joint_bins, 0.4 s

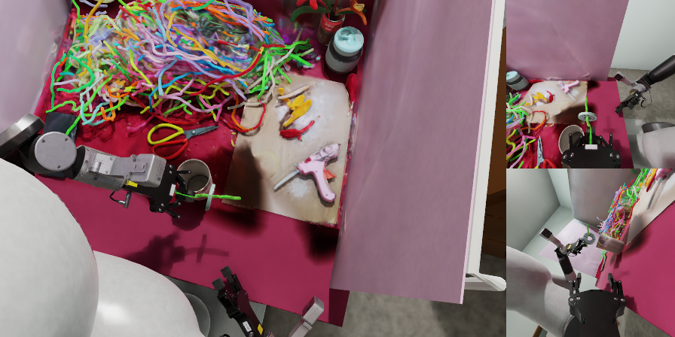R joints -56 24 -8 -94 70 0 72, 117 -119 79, 65 73 22, 35 -4 -93, 67. L joints -12 38 34 -135 0 56 -58, 245 -13 164, 9 -74 -67, -99 -10 -3, 4. Camera 135 -174 934, 25 7 -97, 29 -96 0

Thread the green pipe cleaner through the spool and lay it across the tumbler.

128 129 126 128 130 126 127 251 139 136 102 127 117 129 126 0
